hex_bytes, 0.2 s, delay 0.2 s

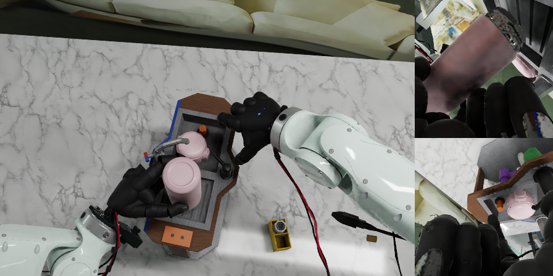R 69 819 298, -42 86 -29, 34 -15 -93, 65, tips -10 -107 197, -2 -187 195, -10 -138 116, 11 -132 107, 20 -121 92. L -41 794 192, 99 -12 -8, 9 4 100, 59, tips -19 116 197, -14 190 201, -10 135 108, 3 134 100, 19 124 93. Camera 1122, 0 94 34, 100 0 0

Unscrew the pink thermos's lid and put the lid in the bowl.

87382B7F481480E7F7462800800800800800800800800800800800800800800800800800800800800800D49800800800800800800800800800800800800800800800
